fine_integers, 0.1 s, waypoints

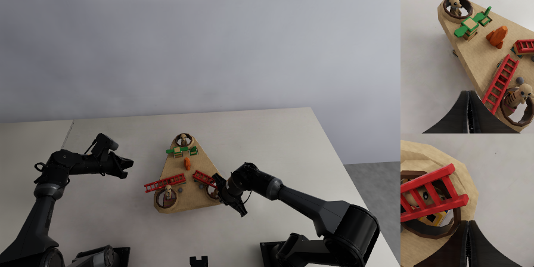R 179 -107 136, 10 23 -97, -80 -56 -21, 0. L 279 220 256, 41 -57 -71, -65 -73 20, 0. Camera -96 -35 887, 62 0 -79, -3 -100 -3
17916,-10729,13645,-25698,13172,288,0,27911,21979,25559,24264,-8145,8536,0

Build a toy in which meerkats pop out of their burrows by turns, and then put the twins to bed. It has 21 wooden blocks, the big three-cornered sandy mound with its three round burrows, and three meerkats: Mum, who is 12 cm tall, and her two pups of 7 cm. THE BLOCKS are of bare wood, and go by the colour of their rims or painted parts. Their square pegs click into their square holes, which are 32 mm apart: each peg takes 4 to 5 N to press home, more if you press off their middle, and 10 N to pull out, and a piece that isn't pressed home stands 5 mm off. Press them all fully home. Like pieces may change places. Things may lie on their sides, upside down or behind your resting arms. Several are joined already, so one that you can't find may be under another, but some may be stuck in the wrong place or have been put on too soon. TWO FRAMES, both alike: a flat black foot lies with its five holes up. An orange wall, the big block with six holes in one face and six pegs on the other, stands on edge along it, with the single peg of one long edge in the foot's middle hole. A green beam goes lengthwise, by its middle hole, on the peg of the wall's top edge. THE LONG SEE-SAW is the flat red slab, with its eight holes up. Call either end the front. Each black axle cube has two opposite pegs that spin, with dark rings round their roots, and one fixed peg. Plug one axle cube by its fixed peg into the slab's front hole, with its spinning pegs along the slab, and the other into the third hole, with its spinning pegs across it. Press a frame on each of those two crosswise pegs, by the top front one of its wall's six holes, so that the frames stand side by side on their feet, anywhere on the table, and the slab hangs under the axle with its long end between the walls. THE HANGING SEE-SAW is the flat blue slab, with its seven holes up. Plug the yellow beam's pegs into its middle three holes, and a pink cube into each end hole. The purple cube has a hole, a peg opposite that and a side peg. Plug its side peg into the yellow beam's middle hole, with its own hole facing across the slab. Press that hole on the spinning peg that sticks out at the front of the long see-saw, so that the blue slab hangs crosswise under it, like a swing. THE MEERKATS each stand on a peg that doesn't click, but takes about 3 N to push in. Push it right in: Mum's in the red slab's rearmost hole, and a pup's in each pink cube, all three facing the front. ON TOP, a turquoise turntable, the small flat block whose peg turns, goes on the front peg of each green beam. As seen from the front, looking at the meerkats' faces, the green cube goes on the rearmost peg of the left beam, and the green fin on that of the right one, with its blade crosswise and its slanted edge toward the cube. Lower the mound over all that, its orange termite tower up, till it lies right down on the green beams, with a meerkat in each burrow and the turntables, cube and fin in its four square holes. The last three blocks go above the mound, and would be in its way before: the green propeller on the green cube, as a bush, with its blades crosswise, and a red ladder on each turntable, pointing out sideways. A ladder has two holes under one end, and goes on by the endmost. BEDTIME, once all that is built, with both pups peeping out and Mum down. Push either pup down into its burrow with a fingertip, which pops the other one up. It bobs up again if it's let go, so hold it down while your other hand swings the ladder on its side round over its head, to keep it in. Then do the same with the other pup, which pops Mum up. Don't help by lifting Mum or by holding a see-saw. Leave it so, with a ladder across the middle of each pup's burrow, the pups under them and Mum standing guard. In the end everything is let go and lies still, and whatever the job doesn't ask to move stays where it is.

17902,-10725,13826,-25604,13138,257,0,27931,22008,25531,24286,-8179,8482,0
